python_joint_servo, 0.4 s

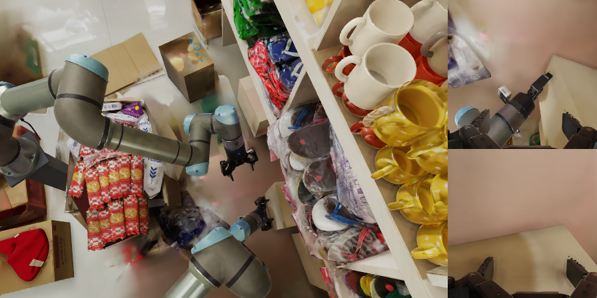R joints 99 -1 84 -214 -98 37, 691 -264 -353, 66 -2 -75, 38 87 31, 88. L joints 48 -26 63 -144 -118 57, 642 -89 -81, -12 -52 -85, 98 -22 0, 88. Camera 412 -260 1087, 19 25 -95, 78 -62 0
right.servo_j([1.732, -0.012, 1.468, -3.740, -1.706, 0.642])
right.gripper.move(0.088)
left.servo_j([0.840, -0.456, 1.107, -2.515, -2.065, 1.003])
left.gripper.move(0.088)

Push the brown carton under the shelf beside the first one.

right.servo_j([1.683, -0.007, 1.452, -3.747, -1.641, 0.564])
